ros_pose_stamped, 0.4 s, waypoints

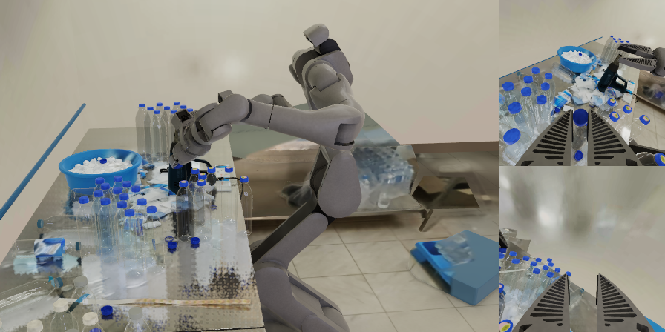R 319 -7 335, 90 43 -7, 42 -83 36, 50. L 317 261 294, 32 -75 -58, -83 -52 21, 26. Base. Camera 219 1819 845, -7 -94 -34, -100 8 0
right_pose: {position: {x: 0.3192, y: -0.0075, z: 0.3355}, orientation: {x: -0.672, y: -0.289, z: -0.681, w: 0.027}}
right_gripper: {position: 0.0498}
left_pose: {position: {x: 0.3172, y: 0.2608, z: 0.2944}, orientation: {x: 0.798, y: -0.389, z: 0.347, w: 0.302}}
left_gripper: {position: 0.0257}
base: {forward: 0.0000, left: 0.0000, turn_left: 0.000}

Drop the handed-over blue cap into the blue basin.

right_pose: {position: {x: 0.3162, y: -0.0060, z: 0.3370}, orientation: {x: -0.671, y: -0.290, z: -0.681, w: 0.027}}
right_gripper: {position: 0.0519}
left_pose: {position: {x: 0.3554, y: 0.1453, z: 0.3030}, orientation: {x: 0.772, y: -0.369, z: 0.341, w: 0.391}}
left_gripper: {position: 0.0150}
